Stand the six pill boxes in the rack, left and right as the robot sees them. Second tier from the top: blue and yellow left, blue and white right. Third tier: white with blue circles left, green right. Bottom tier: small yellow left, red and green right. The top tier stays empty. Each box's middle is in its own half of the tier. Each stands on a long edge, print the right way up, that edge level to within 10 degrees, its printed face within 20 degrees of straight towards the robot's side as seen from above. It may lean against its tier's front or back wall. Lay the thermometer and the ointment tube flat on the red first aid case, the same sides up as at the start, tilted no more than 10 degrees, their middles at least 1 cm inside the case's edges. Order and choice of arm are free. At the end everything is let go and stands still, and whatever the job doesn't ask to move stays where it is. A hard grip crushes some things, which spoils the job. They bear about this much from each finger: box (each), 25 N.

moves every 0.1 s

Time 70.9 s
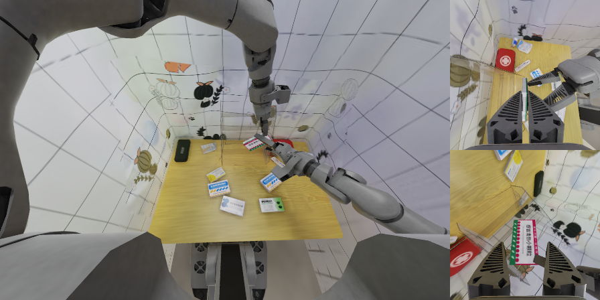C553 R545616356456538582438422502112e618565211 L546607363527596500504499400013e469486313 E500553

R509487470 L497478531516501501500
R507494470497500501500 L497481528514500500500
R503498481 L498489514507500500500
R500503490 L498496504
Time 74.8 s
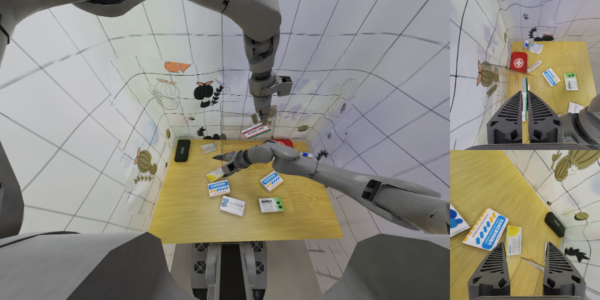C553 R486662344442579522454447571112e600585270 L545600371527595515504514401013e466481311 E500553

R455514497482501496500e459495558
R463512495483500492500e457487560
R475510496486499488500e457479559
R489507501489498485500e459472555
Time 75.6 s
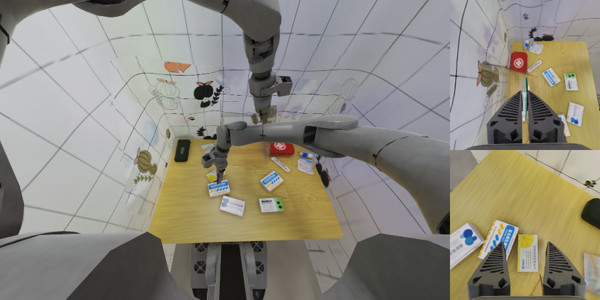C553 R481674339477597490445496584112e572569307 L545600371527595515504514401013e466481311 E500553

R517491521501502489500e483475518
R510493515502502494500e489484511
R503495508e496493504
R500498503
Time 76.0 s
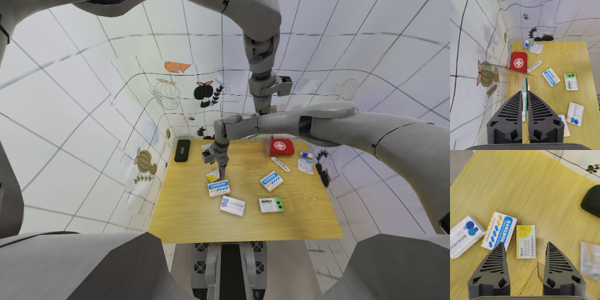C553 R485672343485598491447499585112e568563311 L545600371527595515504514401013e466481311 E500553

hold
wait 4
R499501501500500500495 L501506500
R499504501500500500495 L501512501
R499506500500499500495 L501515501
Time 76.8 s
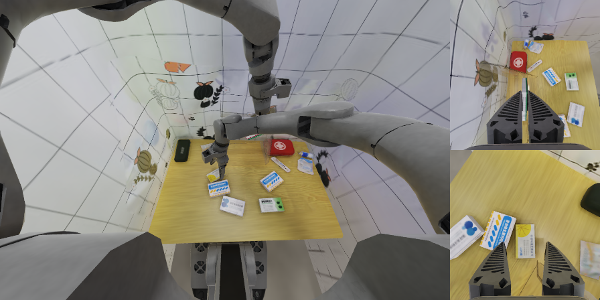C553 R485673344485598491447499585106e568563311 L545603371527595514504514401013e467483312 E500553

R499506499500499500495 L501513501
R500506499500499500495 L501513501
R500506499500499500495 L501514502
R500506499500499500495 L501515501
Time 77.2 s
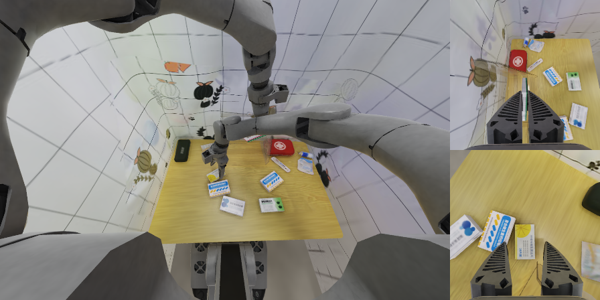C553 R485674344485598491447499585098e567564311 L545608372527595514504514401013e467486313 E500553

R500506498500500500495 L501516501
R500506498500500500495 L501516501
R501506499500499499495 L501515501
R501506499500499499495 L501514501
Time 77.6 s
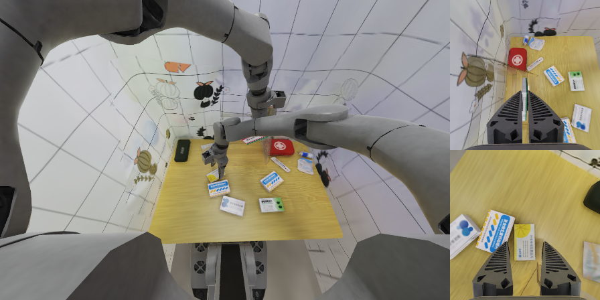C553 R485676344485599491447500585091e566565310 L545614372527595514504514401013e468489315 E500553

R500506498500499500495 L501515501
R500506498500499500495 L501516501
R500506498500499500495 L501516501
R500506498 L501515501
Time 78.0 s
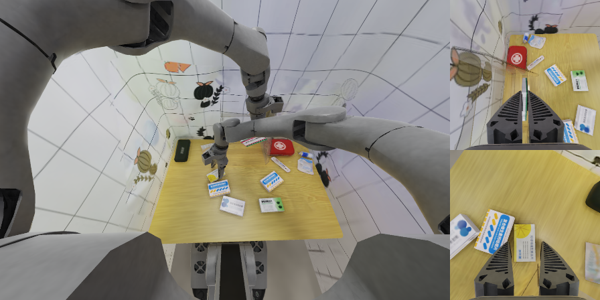C553 R485677344485599491447500585083e565565310 L545620373527595514504514401013e469492316 E500553

R501506499 L501514501
R500505499 L501515501
R500505499 L501515501
R500506498 L501516501
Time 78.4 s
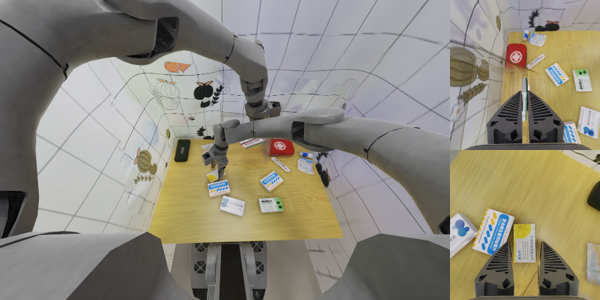C553 R485679344485599491447500585082e565566309 L545626373527595514504514401013e470497317 E500553

R500506498 L501516501
R500506498 L501516501
R500506499 L502514501
R501507498 L502511500
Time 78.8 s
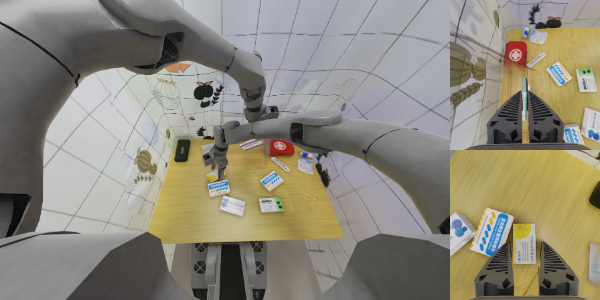C553 R485681344485599491447500585082e564567309 L545632374527595514504514401013e471500318 E500553

R501508498 L501509500
R500506498500500500495 L501505501501500500514
R500503498500500500495 L501502501501500500514
R500501499500499500495 L501501500501500500508
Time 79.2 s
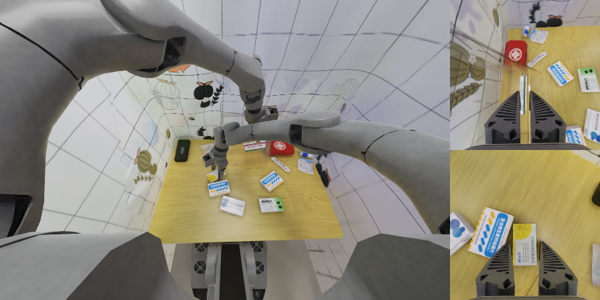C553 R485682344485599491447500585076e564568308 L545633374527595515504515401026e471502318 E500553

R500501499500499500495
R500501499500499500495 L501501498
R501501499500500500495
R501501499500500500495
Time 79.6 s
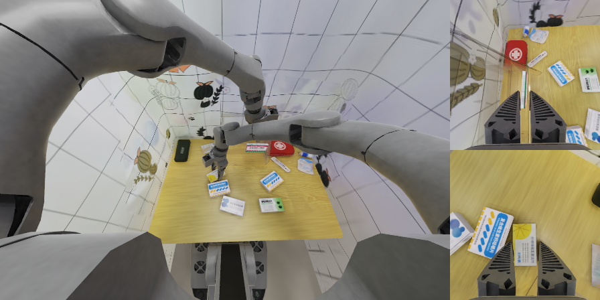C553 R485682344485598491447500585068e564568308 L545633374526595516504515401026e471502318 E500553

R501501499500500500495
R501501500500500500495
R501500500500500500495
R500500500500500500495
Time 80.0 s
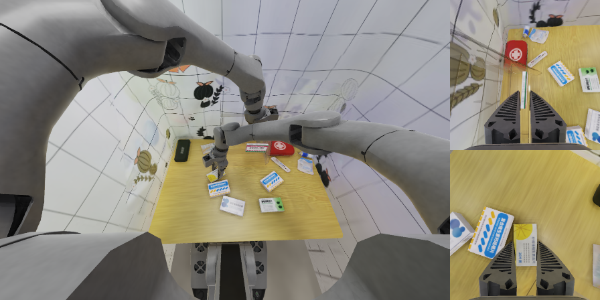C553 R485683344485598491447500585060e564568308 L546634374527595516504515401026e471502318 E500553

R500500500500500500495
R500500500500500500495
R500500500500500500495
R500500500500500500495
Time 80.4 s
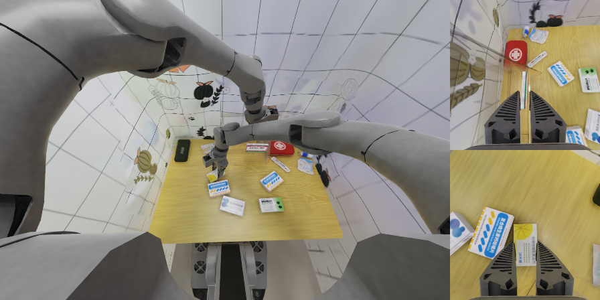C553 R485683344485598491447500585057e564568308 L546634374527595516504515401026e471502318 E500553

R503488495505501502508 L497491499
R507475491509502504500 L495482498
R512475494513503506500e548490499 L495481501
R513482501517504507500e546496491 L495485502
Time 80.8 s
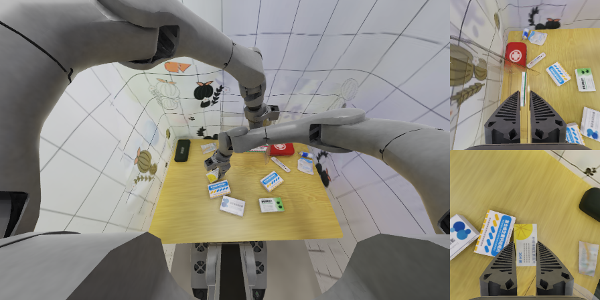C553 R486675341478597507449483584057e578566307 L545628373527595515503515401026e469498318 E500553

R514484500517504507500 L495488500
R514485498517504507500 L494488499
R514489496514504506500 L491492496500501500500
R513491495510504505500 L488496493500503500500
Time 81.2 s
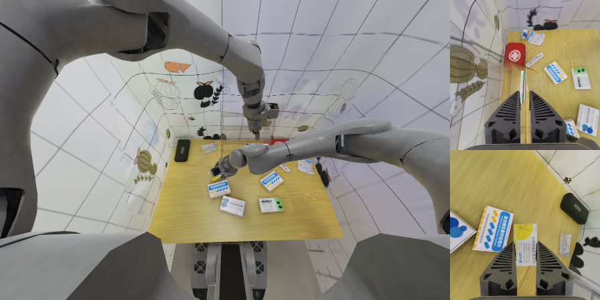C553 R490669341469590530456459580057e592568300 L542626370527595514502514401026e466495318 E500553

R512491498510503505500 L488498493500504500500
R509495498506502503500 L493497498
R509496498505502502500 L493497497500507500500
R509492501509503504500 L491498494500512501500
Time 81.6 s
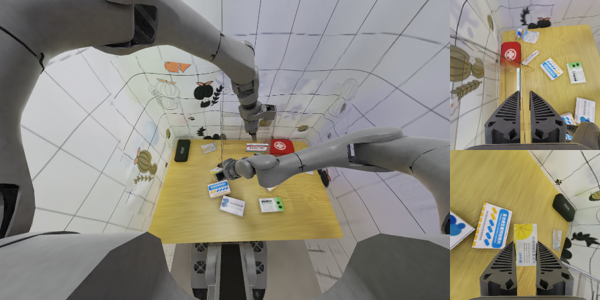C553 R493666341465584541461447575057e598570294 L538626368527595511494514401026e462493318 E500553

R510493498509503504500 L491497493499512501500
R511494497508503503500 L492497492499513500500
R511492499508502503500 L490497492499514501500
R511493499507502503500 L491497492499513501500
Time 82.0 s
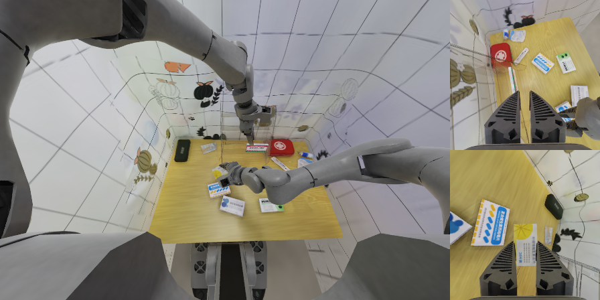C553 R495663341462577551465437569057e603572288 L535625364527596505478511403026e460491318 E500553

R512493500507503503500 L491497493499513500500
R512492499508503504500 L490498491499514501500
R511494498507502503500 L491498492499513501500
R512495498507502503500 L491498491499513501500
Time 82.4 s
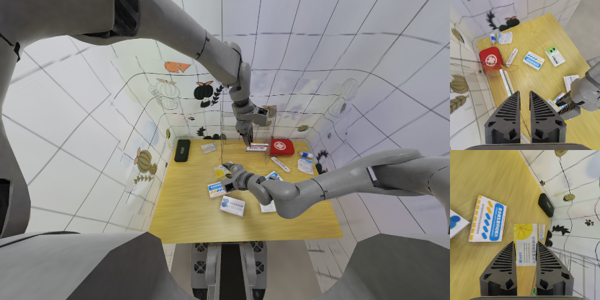C553 R499659341459569560470428563057e608573280 L532625360527596498460509409026e458490318 E500553

R512492500508502503500e512504476 L488498492499514501500
R511494498506502503500 L489497493499513500500
R510495497505502503500 L490497493499513500540
R510492500507502503500 L489498493500514501540
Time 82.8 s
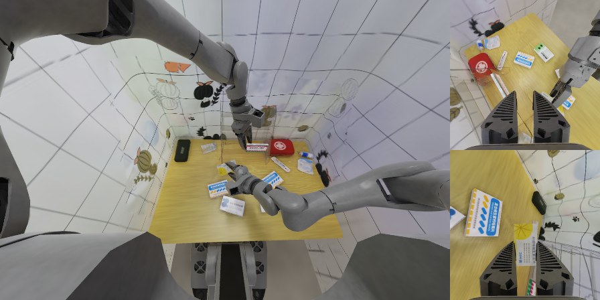C553 R503655341458559569476419554057e612574271 L527625356525596491442507419054e456490318 E500553

R509493499506502503500 L489498493500513501540
R510495498506501503500 L489498492499513501540
R510494500507501503500 L488498493499514501540
R511496499505502502500e506502479 L488498493499513501529
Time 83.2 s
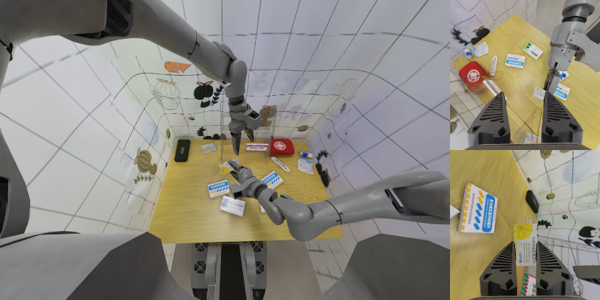C553 R506652342457549576481413546057e615574265 L524624353522596485428506431111e456491318 E500553

R510495499505502502500e506502479 L489497493499512502514
R510497497504501502500 L490496494499512502505
R509497499504501502500 L491496494499511501500
R507495502504501502500 L492497495499509501500
